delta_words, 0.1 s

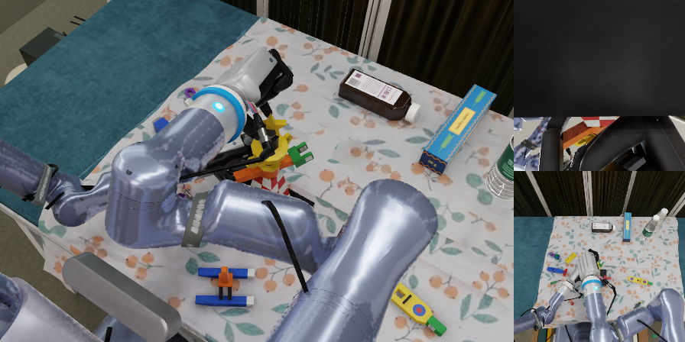R 18 561 472, 25 97 1, -4 0 100, 25, tips -36 71 128, -36 118 134, -33 84 80, -50 84 71, -68 90 65. L 17 717 478, 79 -26 -56, 57 -2 82, 41, tips 47 60 130, 50 122 137, 39 83 80, 54 84 68, 70 91 59. Camera 822, 0 82 57, 100 0 0

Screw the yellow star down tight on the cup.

R left 5 up 21 tipleft 1 open 7t500501500i500500500r500500500 L left 1 down 1 away 2 tipaway 0 close 41t500500500i500501500m500500500
